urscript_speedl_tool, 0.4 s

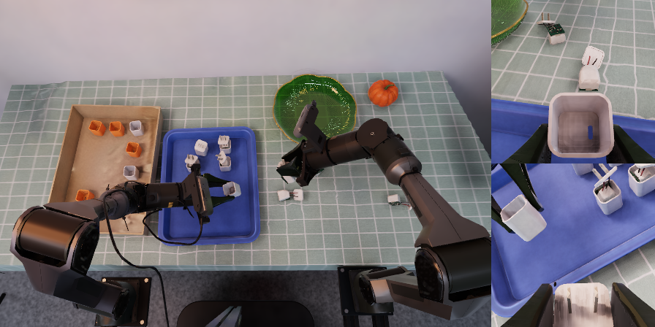R 90 719 275, -69 73 4, 36 29 88, 29. L -47 797 235, 88 44 19, 20 2 -98, 31. Camera 900, 0 93 36, 100 0 0

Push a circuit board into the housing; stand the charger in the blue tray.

speedl(in_tool([0.110, -0.106, 0.108, 0.40, 0.50, -0.13]), a=5) # right
rq_move(255) # right
speedl(in_tool([0.004, 0.002, 0.015, -0.04, 0.03, 0.03]), a=5) # left
rq_move(255) # left
